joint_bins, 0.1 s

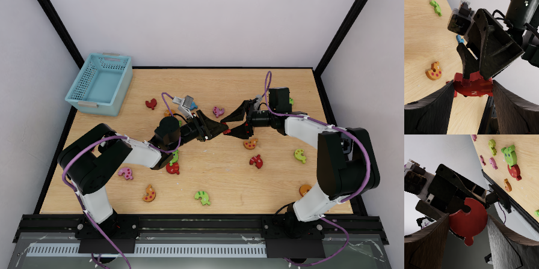R joints 9 96 52 -3 -62 68, 308 -88 173, 18 92 -34, -41 -24 -88, 49. L joints -42 105 40 65 16 -59, 303 -70 176, 54 -84 0, -45 -29 85, 49. Camera -119 -3 849, 50 0 -86, 0 -100 0

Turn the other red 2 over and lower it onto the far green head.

128 128 128 128 128 128 113 128 128 128 128 128 128 103
